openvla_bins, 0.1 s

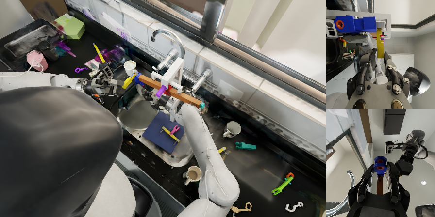R -99 -109 798, -83 -53 14, -54 75 -38, 35. L -159 -90 715, 99 -3 -15, -14 -51 -85, 17. Camera 931, 0 -45 -89

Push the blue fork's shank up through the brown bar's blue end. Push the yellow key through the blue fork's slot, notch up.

128 128 128 128 128 128 51 129 127 129 128 128 128 0
